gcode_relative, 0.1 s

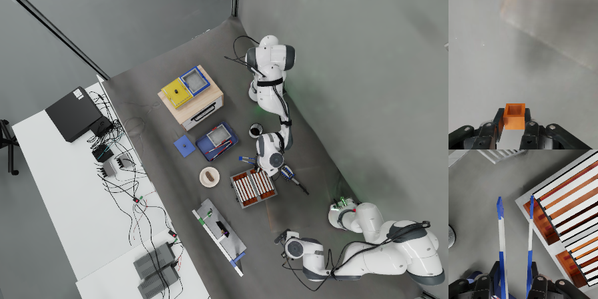R 320 -84 174, 8 -13 -99, 64 76 -5, 38. L 404 488 109, -5 33 -94, -99 -15 0, 25. Camera 563 -58 1479, -8 -15 -99, -86 50 0

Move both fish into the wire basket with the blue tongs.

T1 G91 G1 X-0.8 Y-4.9 Z-6.5 A0.9 B1.7 C3.5 S37.3
T2 G91 G1 X0.0 Y0.0 Z0.0 A0.0 B0.0 C0.0 S0.5
